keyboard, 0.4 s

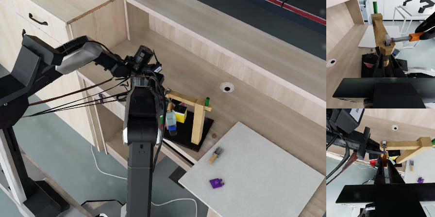R -10 828 761, 37 57 73, 90 -1 -44, 9. L 16 880 818, 76 28 -59, -61 0 -79, 12. Camera 1073, 0 75 66, 100 0 0

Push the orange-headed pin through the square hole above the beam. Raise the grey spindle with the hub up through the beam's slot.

R> d2 r1 w3 x9 L> x12
